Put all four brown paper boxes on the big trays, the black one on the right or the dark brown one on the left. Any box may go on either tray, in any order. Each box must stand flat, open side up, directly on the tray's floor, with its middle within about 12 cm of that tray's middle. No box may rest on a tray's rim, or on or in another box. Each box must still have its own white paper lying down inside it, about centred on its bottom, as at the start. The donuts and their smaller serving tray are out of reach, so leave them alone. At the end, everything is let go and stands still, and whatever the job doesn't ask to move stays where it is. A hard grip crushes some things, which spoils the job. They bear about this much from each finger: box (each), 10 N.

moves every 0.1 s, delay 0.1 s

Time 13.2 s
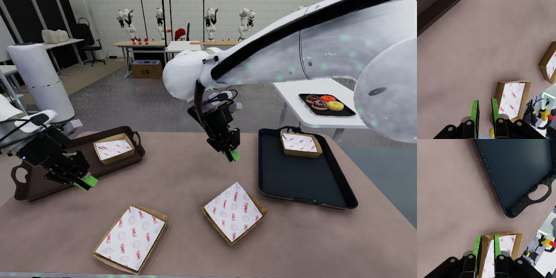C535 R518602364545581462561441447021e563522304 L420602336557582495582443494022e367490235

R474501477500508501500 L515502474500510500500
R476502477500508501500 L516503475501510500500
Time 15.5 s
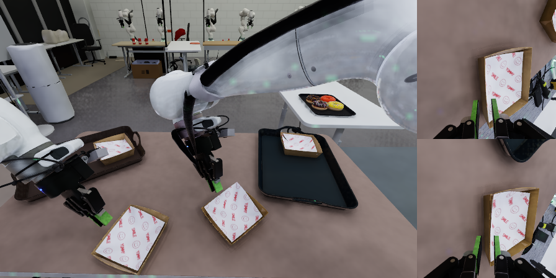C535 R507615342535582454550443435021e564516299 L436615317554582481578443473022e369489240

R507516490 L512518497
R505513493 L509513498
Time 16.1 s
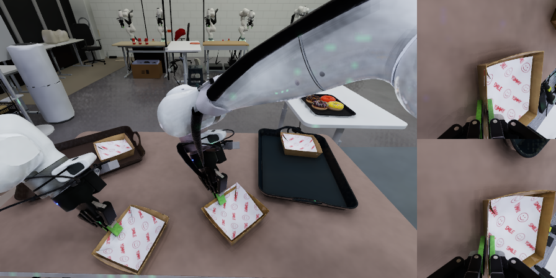C535 R510621339535582455549443434007e565514297 L440622316554582482578443473007e372488246

R500492499 L502492500
R500482500 L500481500
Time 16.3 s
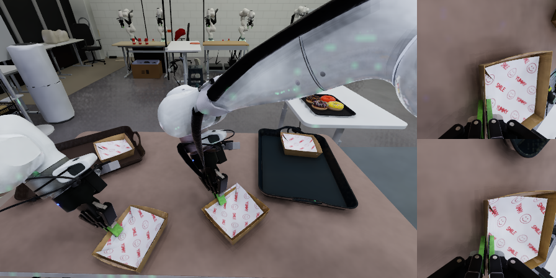C535 R510621338535582455549443434007e565513297 L440622316554582481578443473007e372488246

R500469500 L499469500
R500466499 L498467499e490506466
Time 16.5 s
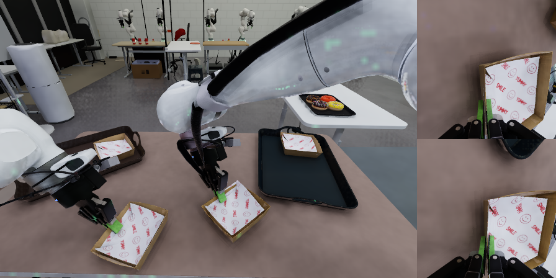C535 R510614339534582455550443434007e566512295 L440615316554582482577443473007e369489240

R506471502 L494471503e496504474
R512476507 L489475507
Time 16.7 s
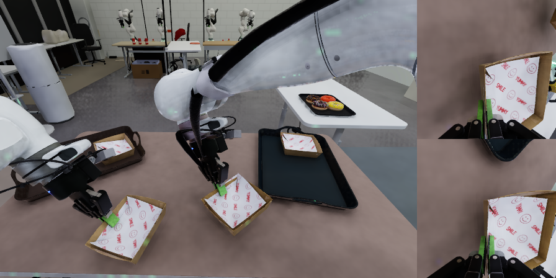C535 R510608339535582455550443434007e567510294 L440609317554582482578443473007e368490235

R510487506 L491487505
R503496502 L497496500
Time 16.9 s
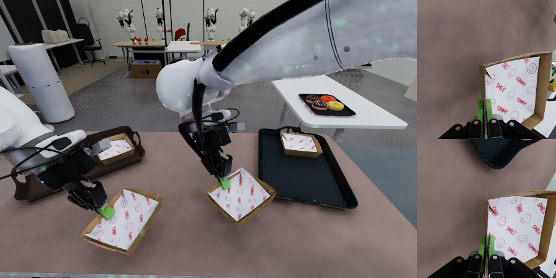C535 R513604341534582455549443434007e568509293 L437605319554582482578443473007e367490233

R498502498 L500502498
hold
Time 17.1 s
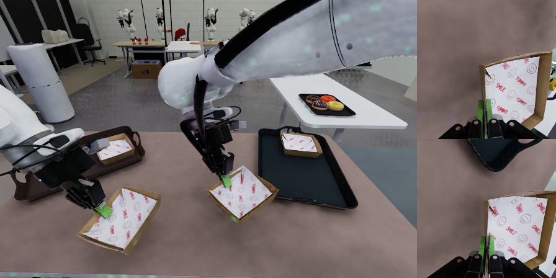C535 R513604340535582455550443435007e568509293 L437605318554582481578443473007e367490232

hold
hold
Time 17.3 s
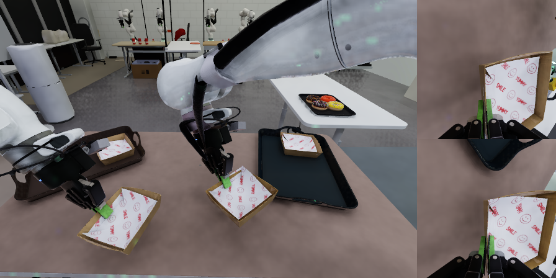C535 R513604340535582455550443435007e568509293 L437605318554582481578443473007e367490232

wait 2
R507500505 L489500509
R515500510 L479500517
R520500514 L471500521
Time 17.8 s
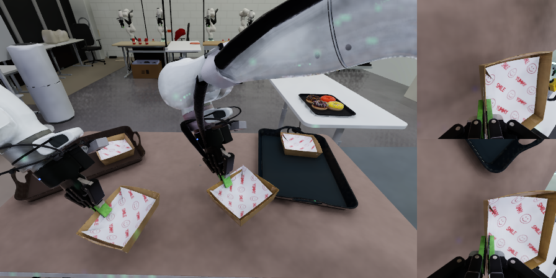C535 R515605343535582455549443434007e569509293 L433605322554582482578443473007e368490234

R520500513 L473500520
R518500511 L473500520
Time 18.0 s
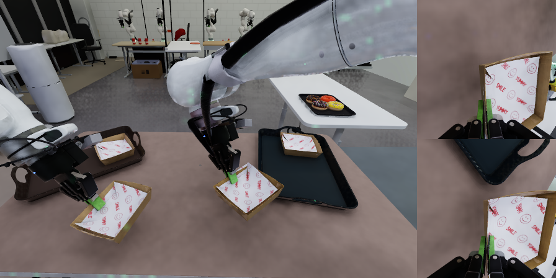C535 R520605346534582454549443434007e570509294 L427605326554582482578443473007e369489237

R518500511 L472500520
R519499512 L472499520
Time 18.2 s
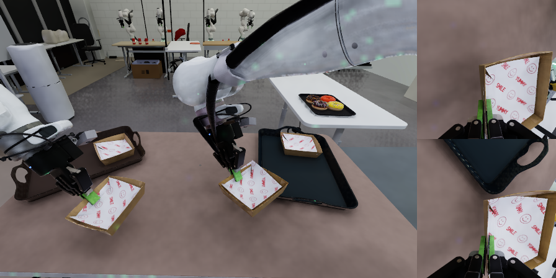C535 R524605348535582455549443435007e571508294 L421606330554582482578443473007e371488240

R519500513 L473499520
R519500513 L473500520
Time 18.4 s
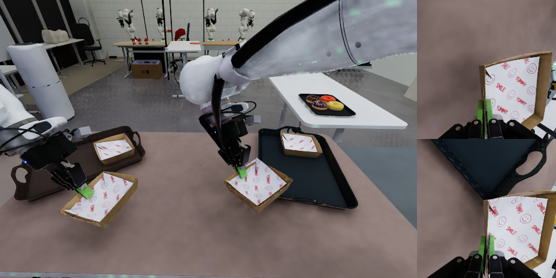C535 R528605351535582455549443434007e572508294 L416605335554582482578443473007e372488243

R519500513 L473500520
R518499513 L473499520
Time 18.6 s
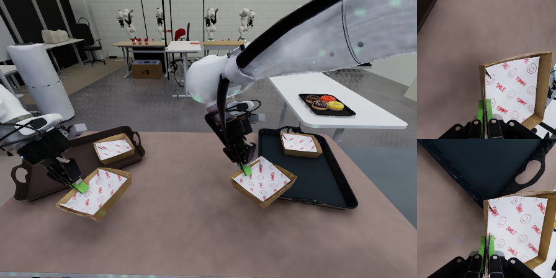C535 R532605354535582455549443434007e573508295 L410606339554583482578444473007e374487248

R518499512 L473499520
R518500512 L473500520
